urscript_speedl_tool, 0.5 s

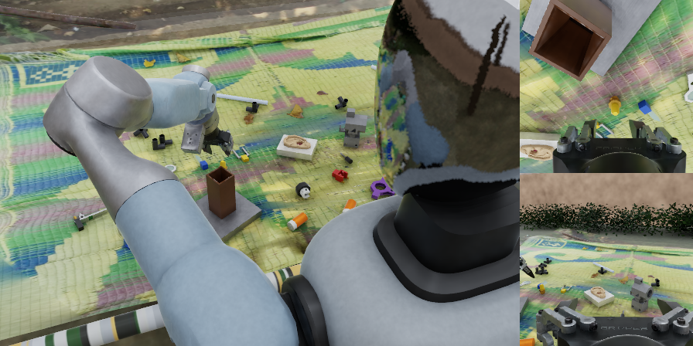R 357 649 827, -54 26 80, 83 0 55, 104. L -104 784 968, 12 87 47, -98 2 21, 45. Camera 883, 0 66 75, 100 0 0

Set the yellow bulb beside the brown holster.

speedl(in_tool([0.000, 0.000, 0.000, 0.00, 0.00, 0.00]), a=5) # right
rq_move(0) # right
speedl(in_tool([0.005, 0.007, 0.033, -0.01, 0.00, -0.02]), a=5) # left
rq_move(143) # left
